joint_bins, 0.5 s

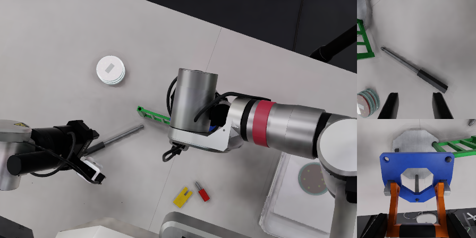R joints -98 -21 98 -84 119 -66 16, 358 30 160, 27 -3 -96, 14 99 1, 74. L joints -20 76 -67 -112 5 19 110, 187 259 71, 30 -34 -89, -87 29 -40, 42. Camera 165 19 1067, 15 5 -99, 33 -94 0

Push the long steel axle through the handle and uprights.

128 128 128 128 128 128 128 99 164 105 150 175 190 49 109 122
